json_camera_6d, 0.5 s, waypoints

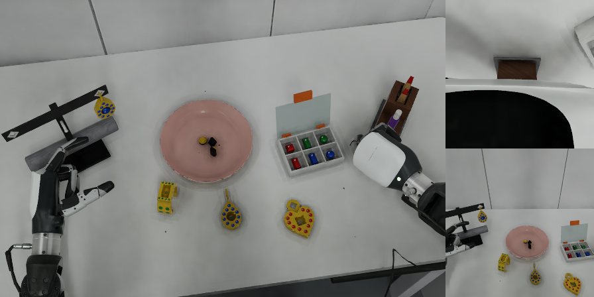R 332 -5 1174, 24 -8 97, -91 -37 19, 70, tips -63 107 176, -56 200 165, -41 122 106, -58 127 97, -85 124 93. L -234 29 1015, 87 -48 12, -50 -85 20, 85, tips -4 99 189, -5 206 180, 5 124 115, 23 129 113, 45 130 116. Camera 1093, 0 -46 -89
{"right": {"position": [0.332, -0.005, 1.174], "rotation": [-0.341, 0.926, 0.164, -0.910, -0.369, 0.189], "gripper": 0.070, "thumb": [-0.063, 0.107, 0.176], "index": [-0.056, 0.200, 0.165], "middle": [-0.041, 0.122, 0.106], "ring": [-0.058, 0.127, 0.097], "little": [-0.085, 0.124, 0.093]}, "left": {"position": [-0.234, 0.029, 1.015], "rotation": [-0.009, 0.230, 0.973, -0.497, -0.845, 0.196], "gripper": 0.085, "thumb": [-0.004, 0.099, 0.189], "index": [-0.005, 0.206, 0.180], "middle": [0.005, 0.124, 0.115], "ring": [0.023, 0.129, 0.113], "little": [0.045, 0.130, 0.116]}}

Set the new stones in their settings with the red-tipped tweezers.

{"right": {"position": [0.331, -0.020, 1.122], "rotation": [-0.526, 0.850, -0.004, -0.848, -0.524, 0.084], "gripper": 0.078, "thumb": [-0.063, 0.107, 0.176], "index": [-0.056, 0.199, 0.166], "middle": [-0.041, 0.122, 0.106], "ring": [-0.058, 0.127, 0.097], "little": [-0.085, 0.124, 0.093]}, "left": {"position": [-0.234, 0.029, 1.015], "rotation": [-0.009, 0.232, 0.973, -0.496, -0.846, 0.197], "gripper": 0.089, "thumb": [-0.004, 0.099, 0.189], "index": [-0.005, 0.205, 0.180], "middle": [0.005, 0.124, 0.115], "ring": [0.023, 0.129, 0.113], "little": [0.045, 0.130, 0.116]}}
